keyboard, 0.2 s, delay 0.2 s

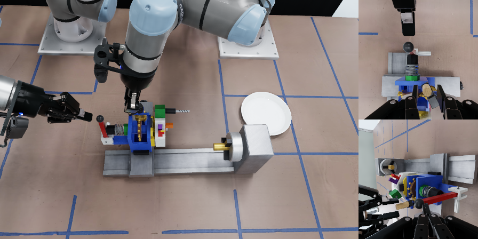R -209 586 332, 82 58 4, -58 82 -3, 0. L -104 574 369, -26 97 -1, -5 0 100, 32. Camera 792, 5 87 49, 100 -5 0

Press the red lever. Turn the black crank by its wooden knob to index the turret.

R> d5 w1 L> f1 x4
